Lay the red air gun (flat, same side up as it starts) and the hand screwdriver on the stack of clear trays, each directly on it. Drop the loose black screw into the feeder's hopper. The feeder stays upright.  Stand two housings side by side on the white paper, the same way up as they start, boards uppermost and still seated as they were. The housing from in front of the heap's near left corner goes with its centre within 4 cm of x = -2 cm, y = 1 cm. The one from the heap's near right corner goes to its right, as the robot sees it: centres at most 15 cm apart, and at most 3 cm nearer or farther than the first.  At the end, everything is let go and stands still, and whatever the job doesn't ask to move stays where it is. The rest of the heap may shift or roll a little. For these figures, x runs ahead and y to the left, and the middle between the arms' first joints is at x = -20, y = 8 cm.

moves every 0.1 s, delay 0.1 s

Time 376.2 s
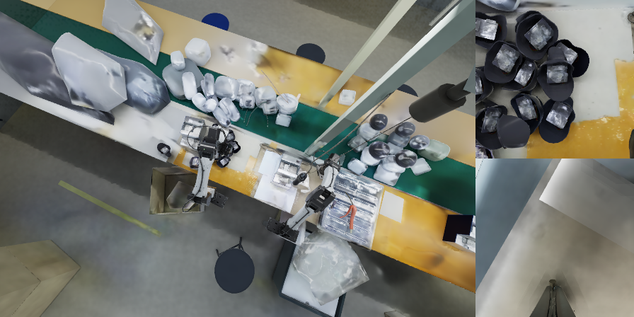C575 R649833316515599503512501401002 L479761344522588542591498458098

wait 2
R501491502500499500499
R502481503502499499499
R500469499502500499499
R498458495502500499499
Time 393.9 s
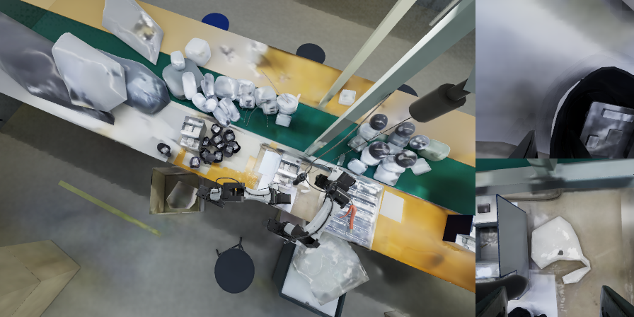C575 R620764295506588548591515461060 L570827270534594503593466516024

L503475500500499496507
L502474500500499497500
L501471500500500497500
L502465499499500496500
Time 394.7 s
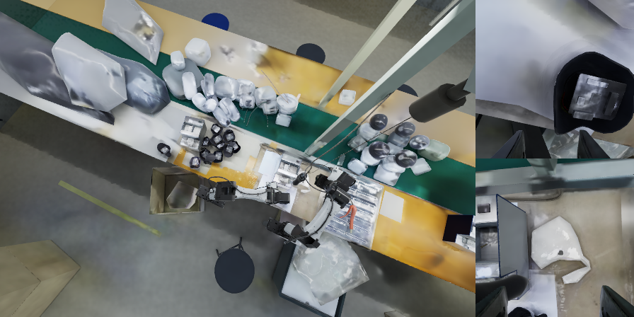C575 R620764295506588548591515461060 L564812271535594504592465516034

L443478532500488500500
L437491540500485502500
L435497542500483503500
L435497543500482502500
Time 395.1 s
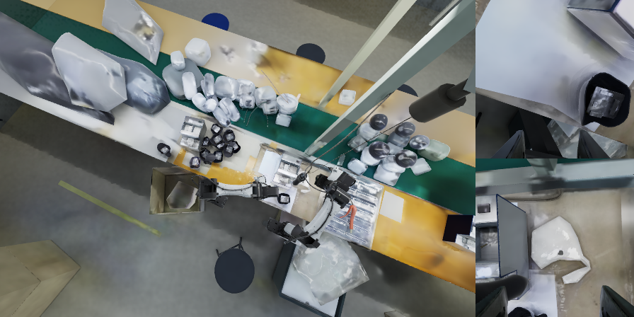C575 R620764295506588548591515461060 L545803280536593508590463525034

L435495543500482501500
L434494543500483501500
L433495541500483501500
L434496537500485501500
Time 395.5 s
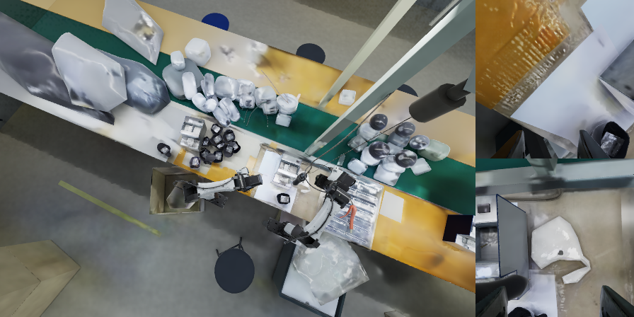C575 R620764295506588548591515461060 L522800295533593516582463544034

L433497532499486501500
L433497528499486501500
L433497524498487501500
L433497521498488500500
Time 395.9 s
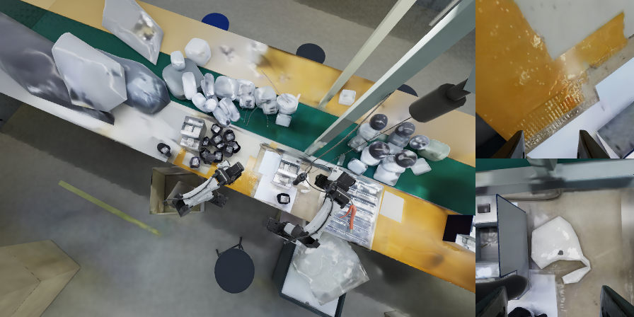C575 R620764295506588548591515461060 L497797308528592526568461563034

L433497518498489500500
L435497516498491499500
L437496513499492498500
L438493514501493497500
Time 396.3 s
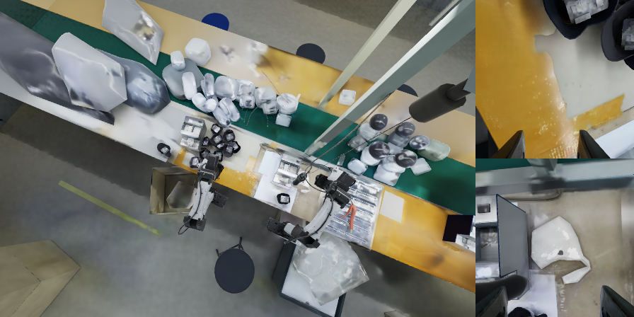C575 R620764295506588548591515461060 L470796315518593532547463580034

L438493509503492497500
L436493505505491497500
L435497494506488498500
L435500488506486498500
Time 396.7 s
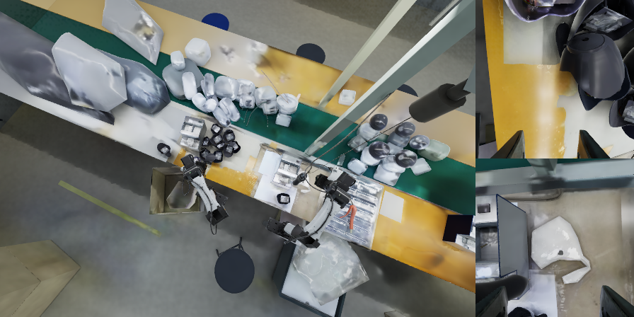C575 R620764295506588548591515461060 L446796315510593534524464590034

L450512494506490499500
L464523505506495500500
L485526510504499498500
L501525508501500494500
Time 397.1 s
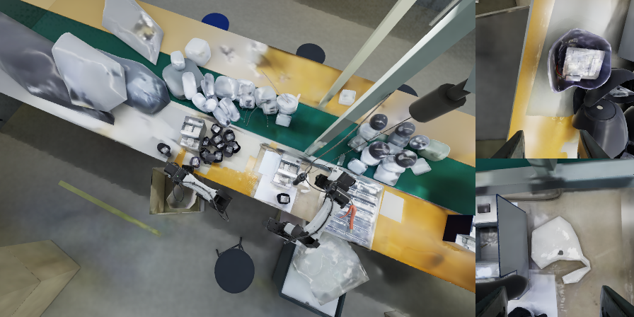C575 R620764295506588548591515461060 L428801312502592538511462592034

L505515506501500494500
L504508505501500495500
L505505504501500495500
L505504504501500495500
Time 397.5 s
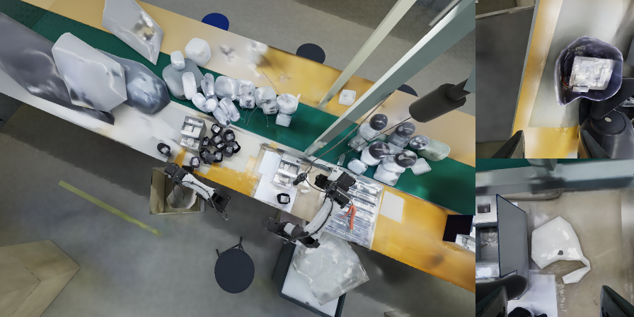C575 R620764295506588548591515461060 L427806313503592538511462592034

L505504504501500495500
L505503504501500495500
L504503504501500496500
L503501503
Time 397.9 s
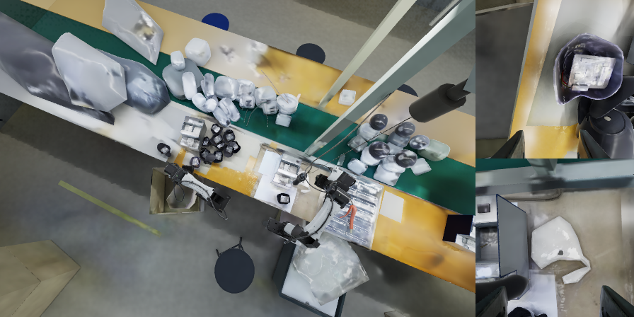C575 R620764295506588548591515461060 L427806313505592538510461592034

L502501502
hold
hold
hold
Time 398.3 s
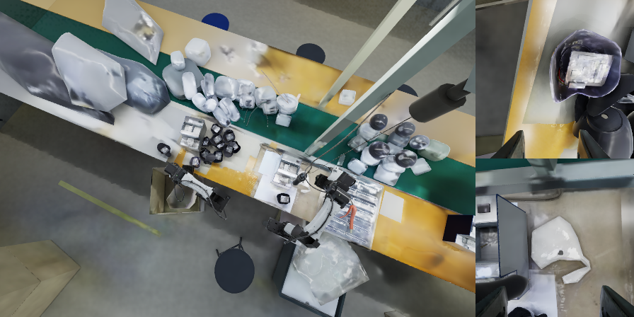C575 R620764295506588548591515461060 L428806314507592539509460591034

hold
L502504502500499501500
L505509505501498502500
L509524509498495499500
L511535511496492498500
